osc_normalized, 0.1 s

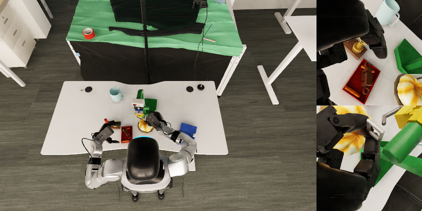R 338 10 129, 13 85 -51, 99 -15 0, 14, tips 4 73 129, 3 95 124, -44 44 62. L 251 168 150, 0 -76 -65, -100 0 0, 92, tips 7 -24 131, 7 -134 134, -33 -36 59. Camera -162 -46 1157, 50 -2 -86, -5 -100 0

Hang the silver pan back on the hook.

[0.007, 0.018, 0.002, -0.004, -0.001, -0.003, 1.00, 0.000, 0.000, 0.000, 0.000, 0.000, 0.000, 0.000, 0.000, 0.000, 0.000, 0.000, 0.000, 0.000, 0.000, 0.000, -0.99, 0.000, 0.000, 0.000, 0.000, 0.000, 0.000, 0.000, 0.000, 0.000]
